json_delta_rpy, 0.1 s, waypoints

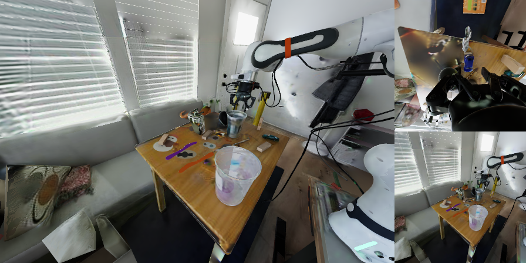R 565 -204 78, -2 24 -97, -100 -4 1, 58. Camera 392 505 371, 47 -70 -54, -83 -56 1

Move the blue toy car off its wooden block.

{"arm": {"position": {"x": 2.3, "y": 2.3, "z": -0.2}, "rotation": {"roll": 0.5, "pitch": -0.1, "yaw": 0.8}}}
